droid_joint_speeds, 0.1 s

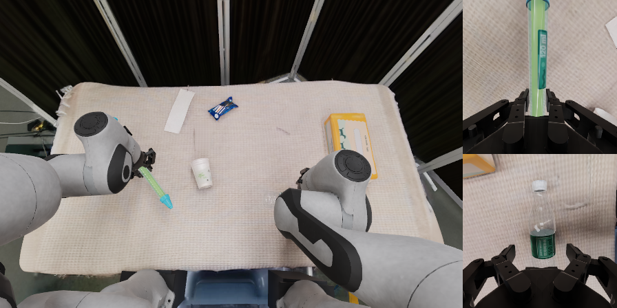R joints 4 -19 4 -172 9 154 51, 312 -209 103, 1 5 -100, -99 12 0, 85. L joints 1 -4 7 -160 1 156 -81, 374 299 82, -1 -1 -100, 69 -73 0, 25. Camera 151 -7 856, 36 2 -93, 6 -100 0

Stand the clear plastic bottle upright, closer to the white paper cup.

[0.00, 0.00, 0.00, 0.00, 0.00, 0.00, 0.00, 0.00, 0.21, 0.07, 0.09, -0.02, -0.09, 0.08, -0.92, 0.99]
